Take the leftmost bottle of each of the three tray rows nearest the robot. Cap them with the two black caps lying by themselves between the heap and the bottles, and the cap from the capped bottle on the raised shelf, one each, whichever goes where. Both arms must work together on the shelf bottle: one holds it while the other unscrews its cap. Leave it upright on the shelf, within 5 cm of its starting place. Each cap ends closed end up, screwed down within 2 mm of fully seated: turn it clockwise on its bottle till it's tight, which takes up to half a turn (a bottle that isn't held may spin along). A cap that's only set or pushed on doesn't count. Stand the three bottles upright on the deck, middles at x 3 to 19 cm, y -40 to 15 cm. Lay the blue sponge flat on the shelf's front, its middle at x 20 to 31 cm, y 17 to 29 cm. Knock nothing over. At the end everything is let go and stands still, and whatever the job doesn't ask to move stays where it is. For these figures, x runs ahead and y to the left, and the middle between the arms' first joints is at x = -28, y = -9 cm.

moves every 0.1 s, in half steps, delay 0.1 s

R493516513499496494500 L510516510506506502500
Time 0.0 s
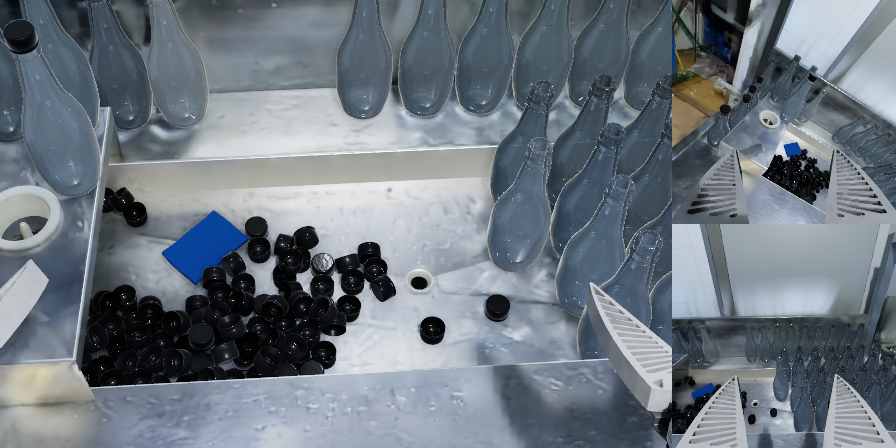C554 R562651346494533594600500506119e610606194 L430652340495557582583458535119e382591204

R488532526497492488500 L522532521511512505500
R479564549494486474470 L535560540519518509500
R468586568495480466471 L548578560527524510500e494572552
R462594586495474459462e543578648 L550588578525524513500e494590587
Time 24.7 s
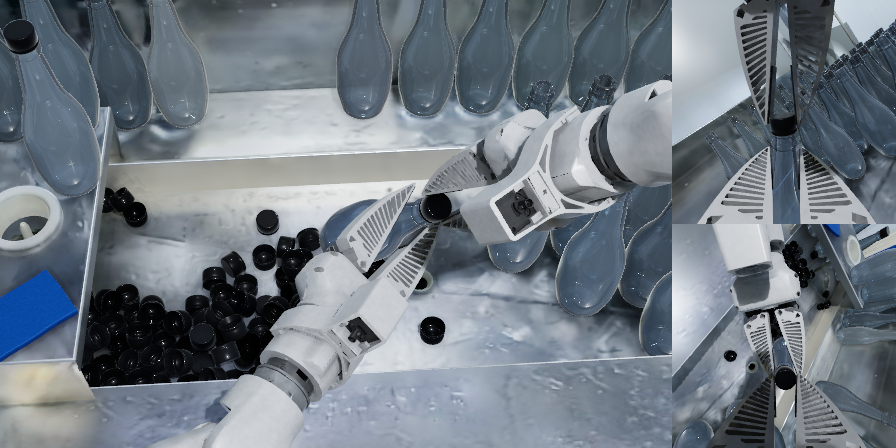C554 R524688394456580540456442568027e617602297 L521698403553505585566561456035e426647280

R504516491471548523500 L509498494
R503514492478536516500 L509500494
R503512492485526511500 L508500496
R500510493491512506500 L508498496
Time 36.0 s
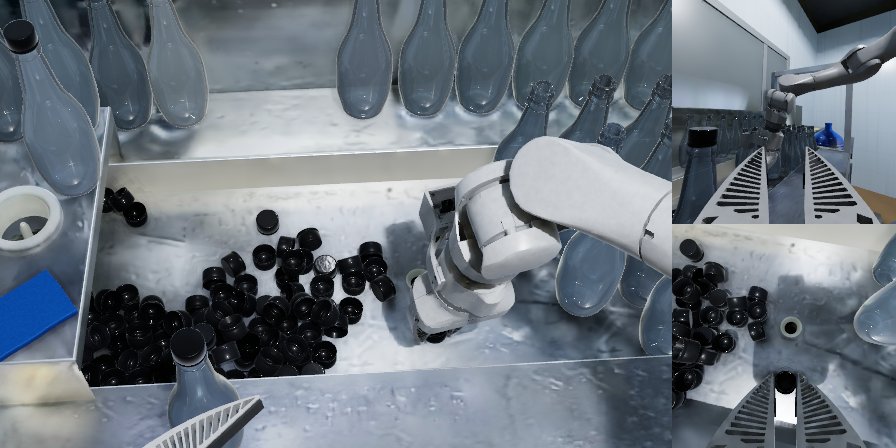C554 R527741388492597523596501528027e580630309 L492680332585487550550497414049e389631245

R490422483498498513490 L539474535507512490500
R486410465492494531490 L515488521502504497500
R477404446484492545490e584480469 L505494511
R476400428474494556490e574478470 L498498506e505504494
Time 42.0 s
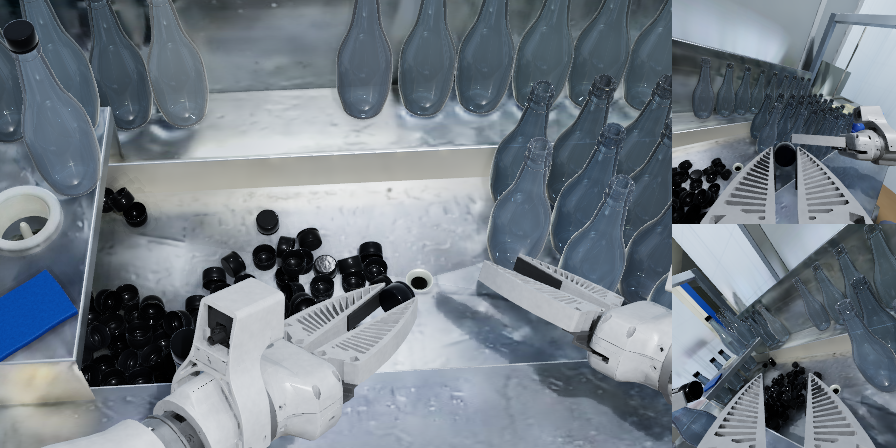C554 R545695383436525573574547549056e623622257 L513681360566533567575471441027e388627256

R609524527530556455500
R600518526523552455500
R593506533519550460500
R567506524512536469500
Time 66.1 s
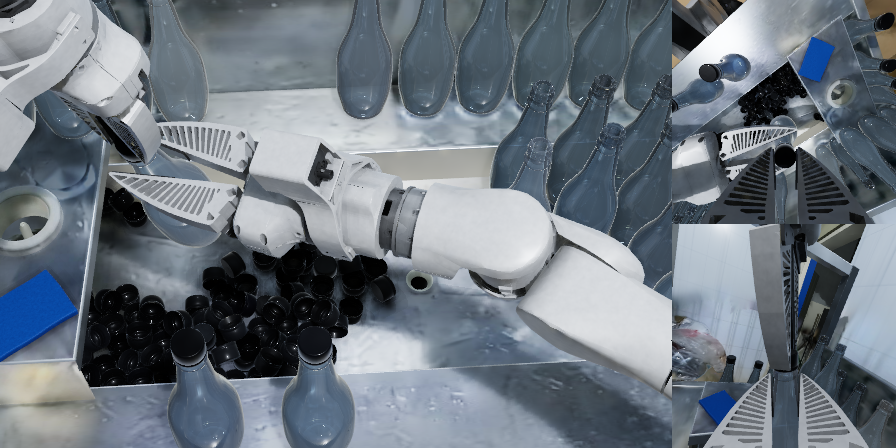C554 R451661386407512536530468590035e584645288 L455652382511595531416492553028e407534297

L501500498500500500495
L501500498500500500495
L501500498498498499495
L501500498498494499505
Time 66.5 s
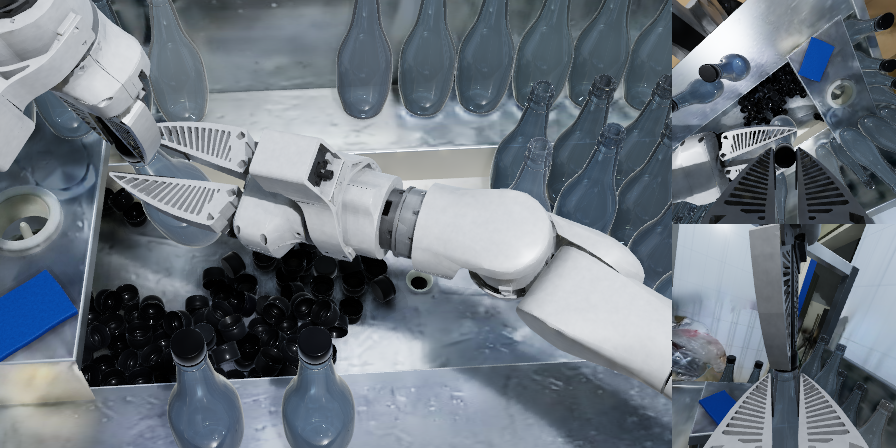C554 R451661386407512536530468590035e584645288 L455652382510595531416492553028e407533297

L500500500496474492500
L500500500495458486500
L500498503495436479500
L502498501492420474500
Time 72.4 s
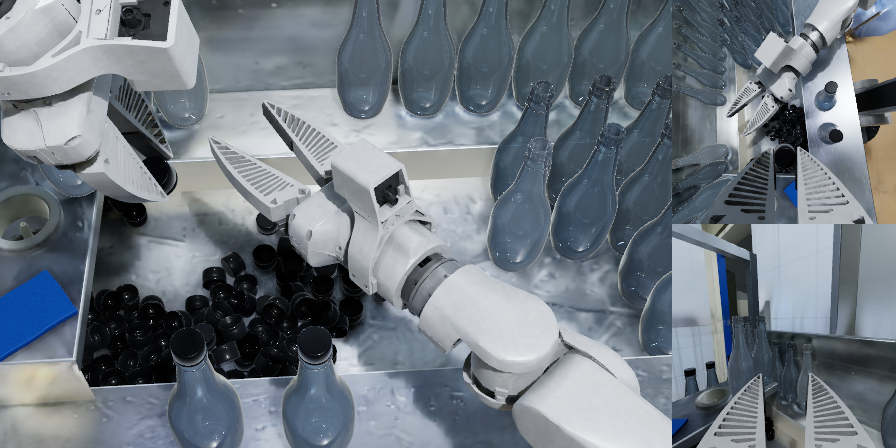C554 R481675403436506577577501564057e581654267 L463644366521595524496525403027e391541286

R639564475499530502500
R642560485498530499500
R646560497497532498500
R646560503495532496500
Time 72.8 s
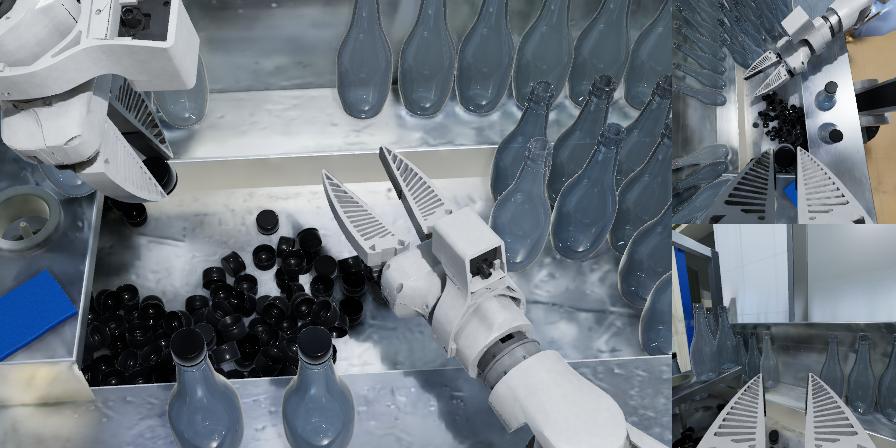C554 R506684401452506588588501548057e586655255 L463644366521595524496525403027e391541286

R644558506495532496500
R646556507495532496500e493502465
R639552507495530496500e487504473
R625552502494530498500
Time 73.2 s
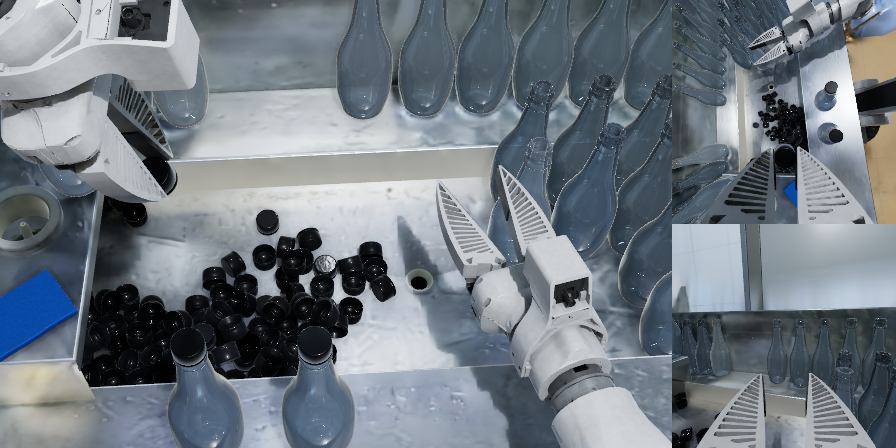C554 R539695404476509597597500524057e587655248 L463644366521595524496525403027e391541286

R593540501496522499500
R566528501498514499500
R537516500498508499500
R516508499
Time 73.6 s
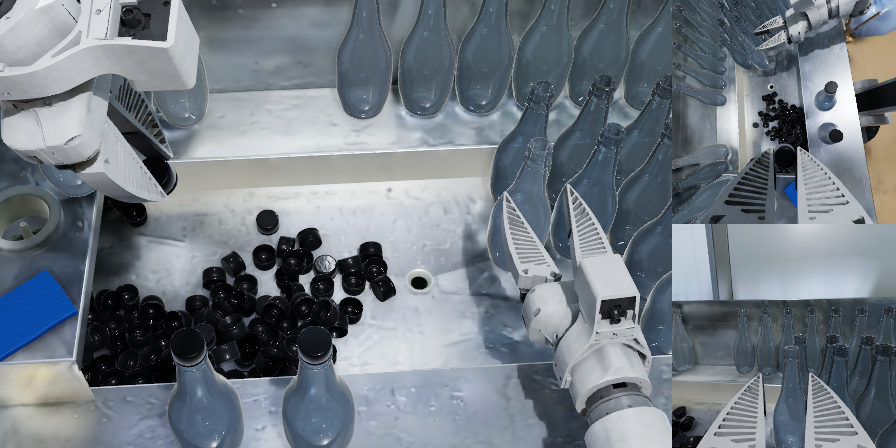C554 R552700405486510598599499514057e585655247 L463644366521595524496525403027e391541286

R506504499
R506502499
R506502499
R503504500
hold
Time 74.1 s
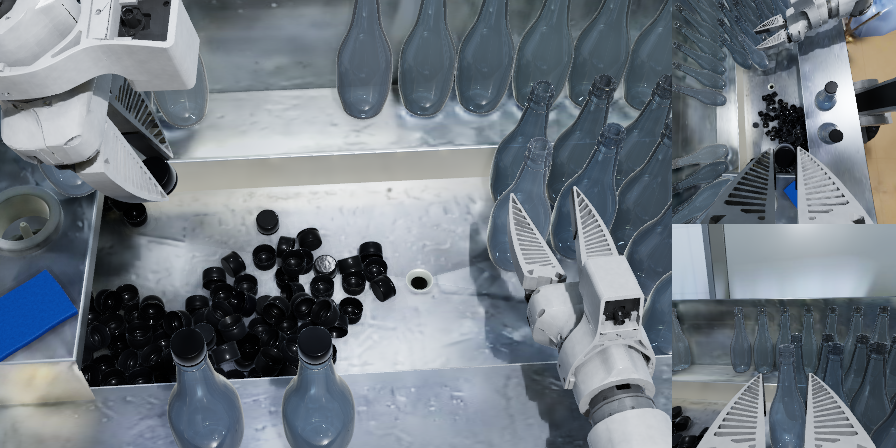C554 R553700405487511599599499513057e584655248 L463644366521595524496526403027e391541286

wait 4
R499502514503500500500
R498506526
R491502550507498500500
R485500565509498501500
R483494567507498500500
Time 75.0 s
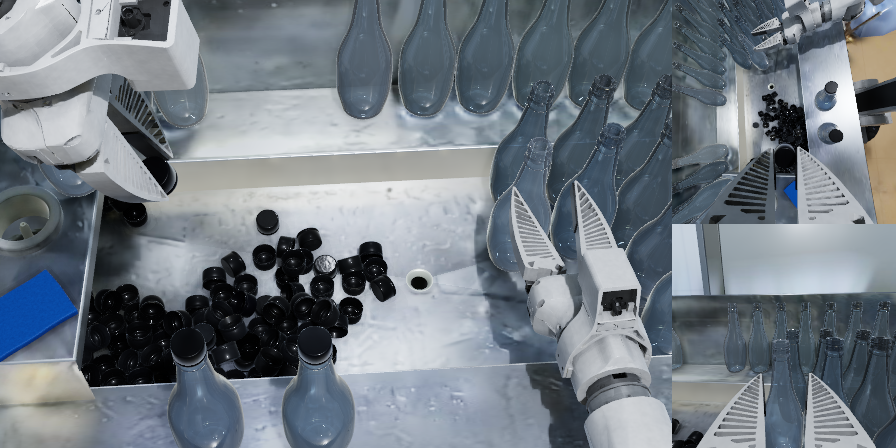C554 R554704413488509599599499512057e580657254 L463644366521595524496526403027e391541286

R481490560
R486490539
R488490523
R489494509503498500460
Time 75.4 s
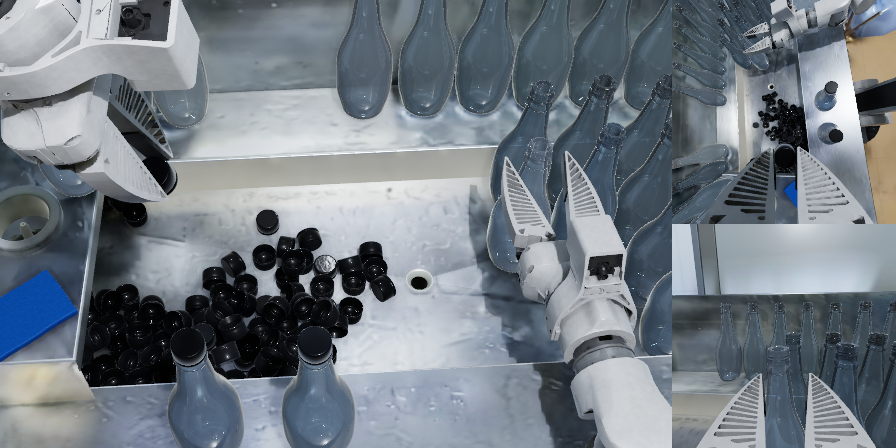C554 R553703421488508599599499512057e574657263 L463644366521595524496526403027e391541286

R488494503503498500460
R490494500501498498462
R490494500501498498466
R490494500501498498466
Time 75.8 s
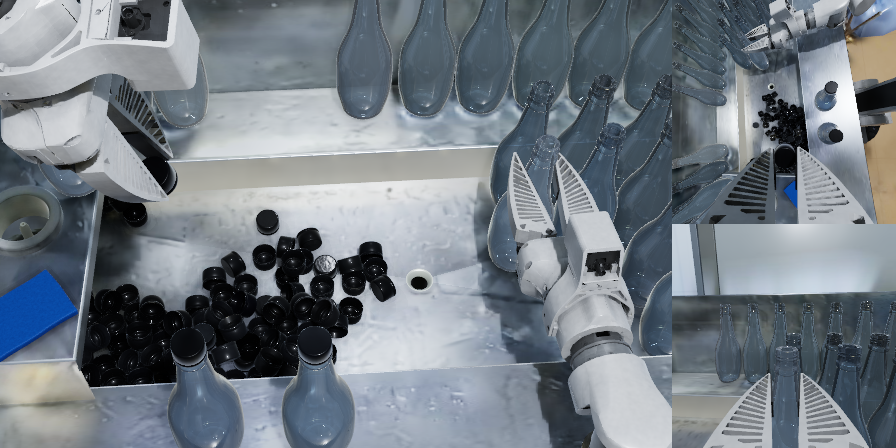C554 R553703421488508599599499512035e573657263 L463644366521595524496526403027e391541286

R490496500501498498466
R494496501
R497496500
R497496500
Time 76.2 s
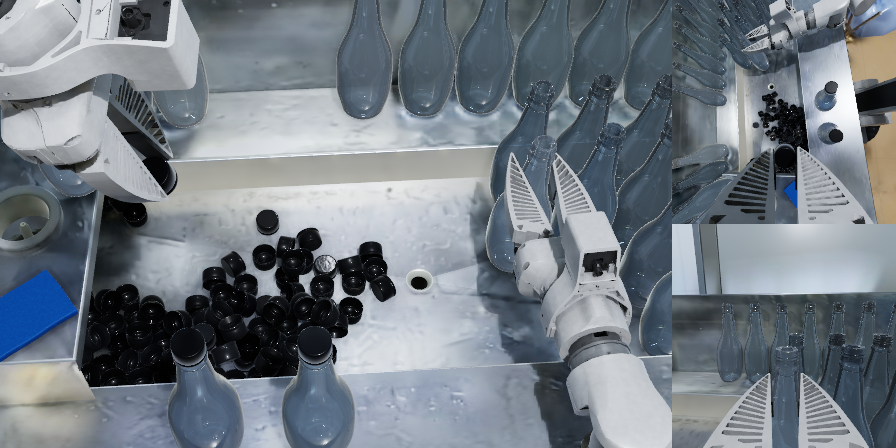C554 R552703421488508599599499512035e574657263 L463644366521595524496526403027e391541286

R497494500
R493482493
R489470487
R470458466502496497490
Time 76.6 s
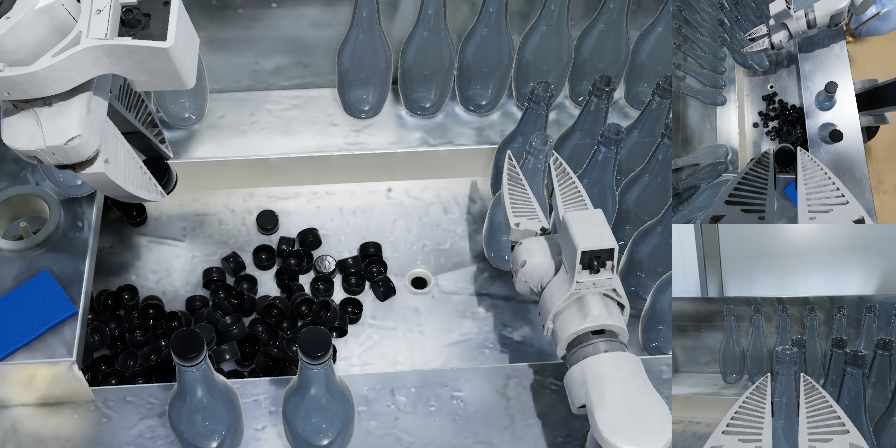C554 R550700420487507599599499513035e576657260 L463644366521595524496526403027e391541286

R459450448505492494490
R437454420505488489490 L507502500
R421460401506486485490 L517506500500502500490
R409466390507484483490 L550520496497506500490
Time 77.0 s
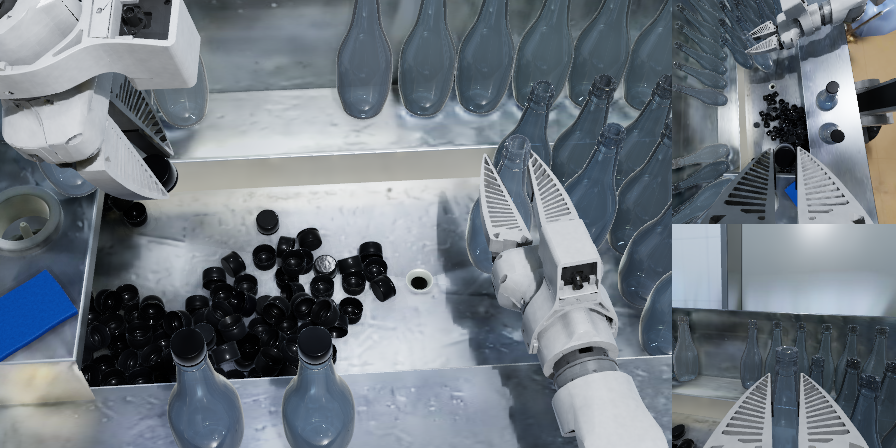C554 R537690406480504598597490520035e584655249 L464644367521595525496526404027e393541288

R412464389507484483490 L578532495496508499490
R412464389507484483490 L609550493496510499490
R415464389507484483490e521480434 L630560491496512499490
R431472408506488485490e516484445 L628564487497512500490
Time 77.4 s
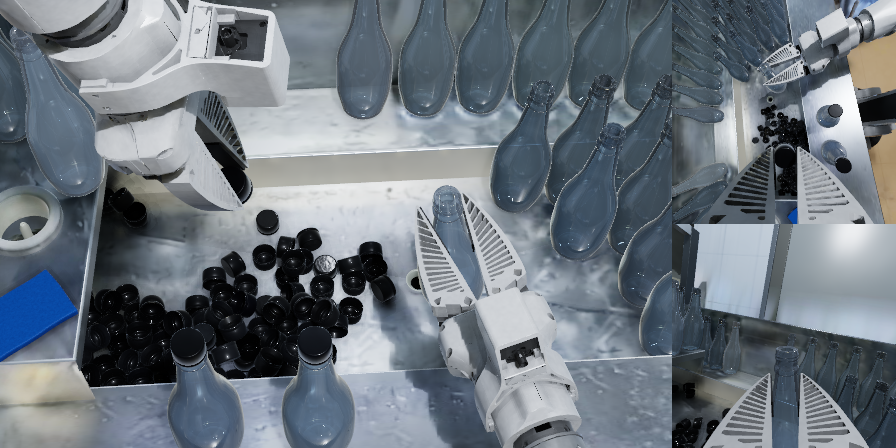C554 R518682384469501595592476531035e590652237 L484651367523595523490526404027e403543299

R446478424504490488490 L621562487499512502490e580544578
R468486455501494491490 L589548486499508502490e562538557
R485492477 L561540487497506500490
R497496490 L530520492
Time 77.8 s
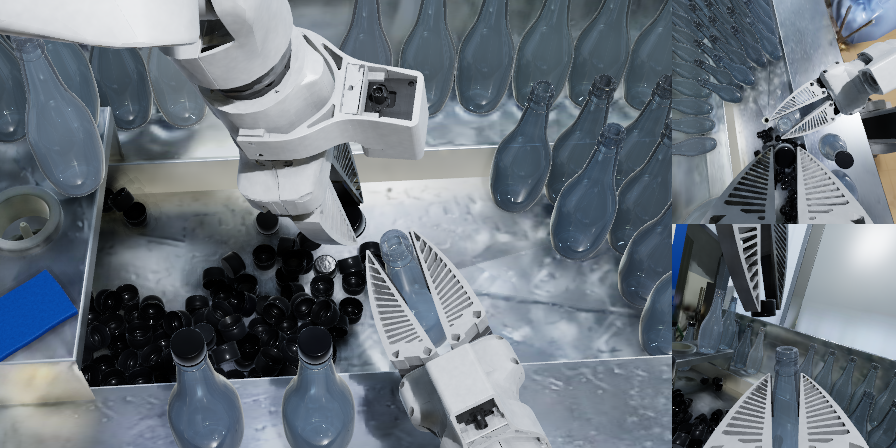C554 R511679374464502593589470534035e592650231 L502659366524595522485526405027e414548310

R500496497 L514506495
L507500497
L504500498
L502502497
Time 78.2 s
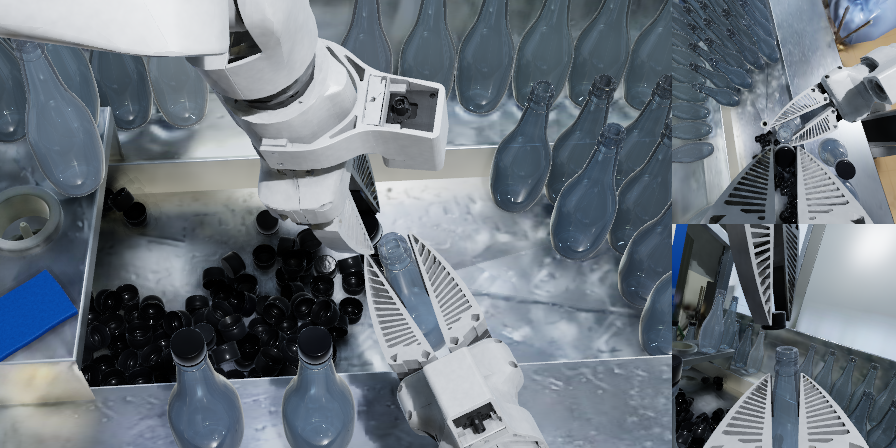C554 R511679373465502593589470534035e592650230 L504661365524595521484526405027e416549312

L502502497
hold
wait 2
L510502500499500502505
L517504500498502503500
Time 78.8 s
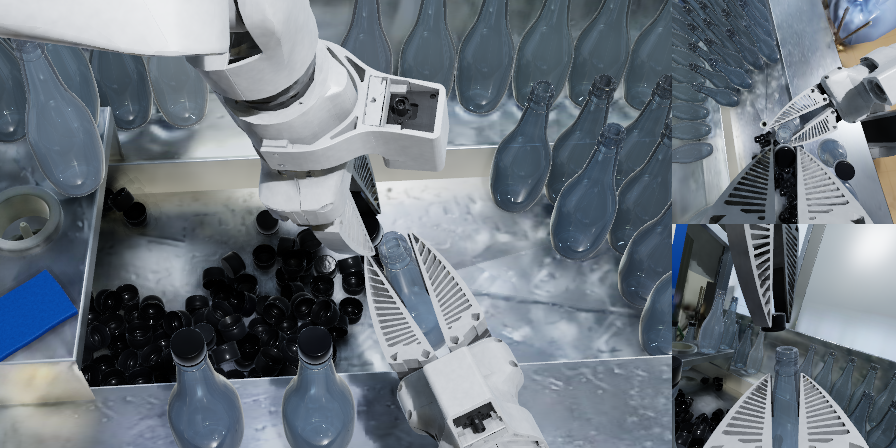C554 R511679373465502594589470534035e592650230 L505661365524595521484525405027e417549312

L520510500
L522514501498504503500
L518520503
L513524507
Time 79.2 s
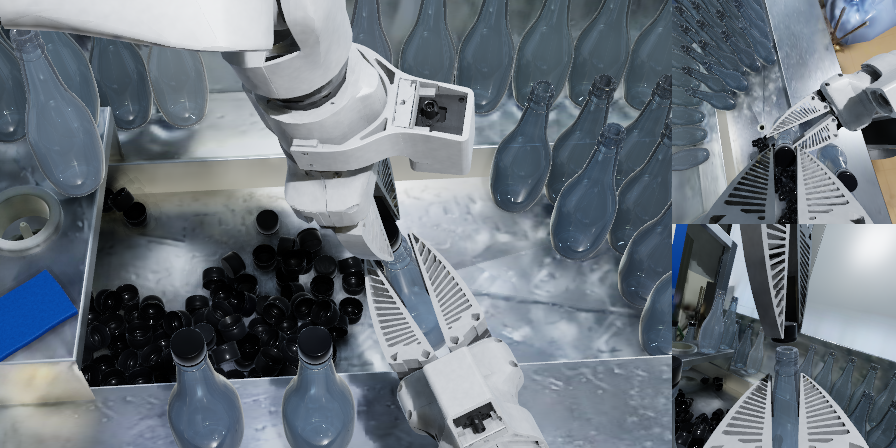C554 R511679373465502594589470534035e592650230 L509663365523596519482523404027e422549314

L508526506
L507526507
L505522504502506501500
L505516504503510502500
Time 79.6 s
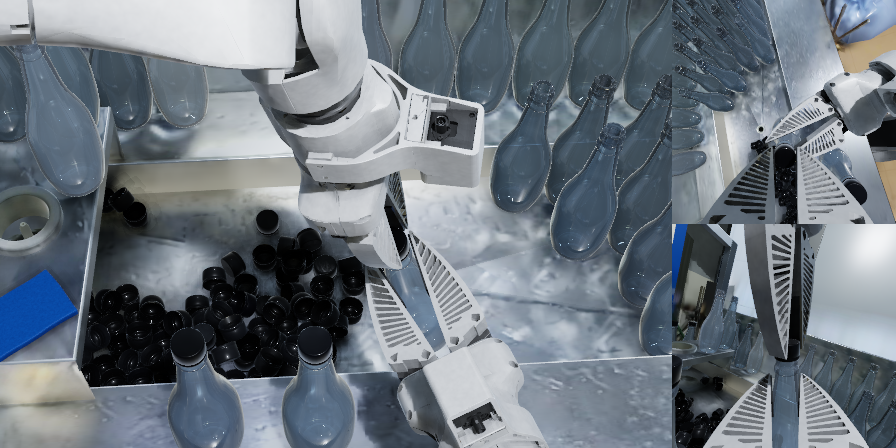C554 R511680373465503594589470534035e592650230 L511668366523596519481523405027e425551316

R498494499 L502508504506522505500e510484497
R496490499 L500502503509536509500
R494486501 L499496504515552511500
R494486501 L499496504516562512500
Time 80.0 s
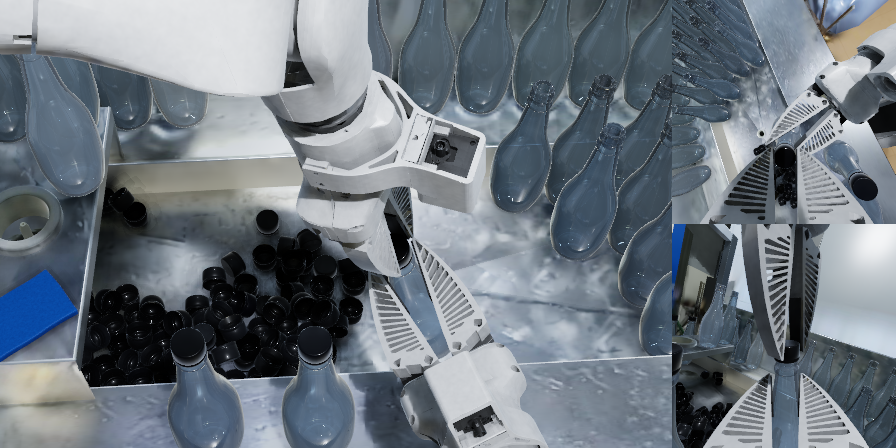C554 R512681373465504594589469534035e592650230 L511670366522596518457526414027e426548316

R494486501 L500496503516568512500
R496488502 L500494503516568512500
R497492500 L499496502518568513500
R497494500 L499496502518568513500
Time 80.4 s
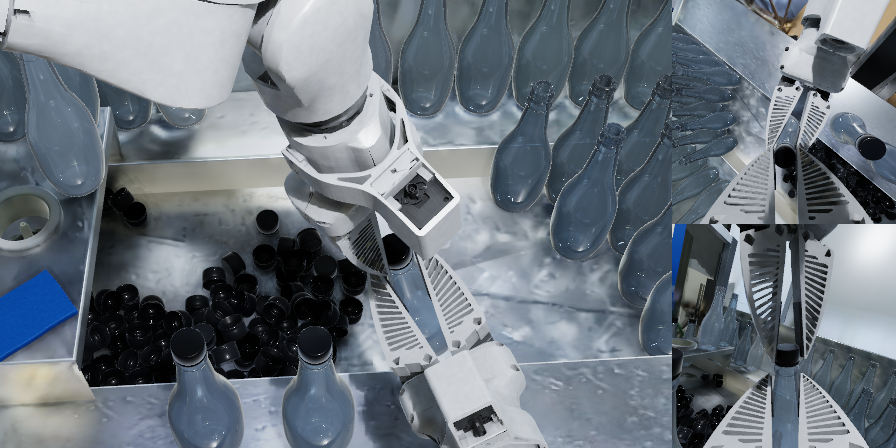C554 R511680373465503594589470534035e592650230 L511670366523596518420529448027e427545314

R497496500 L499498502515564513500e499502502
L498498503513558512500e500508503
L499502502510542507500
L499502502506528505500
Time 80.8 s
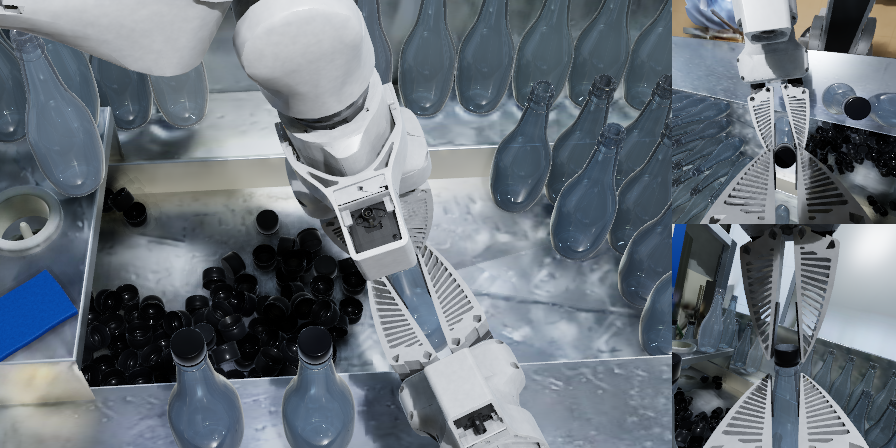C554 R511679373465502594589470534035e592650230 L511669367523596518405526483027e427544314

L499502502505514504500
L499502502503506502500
hold
hold
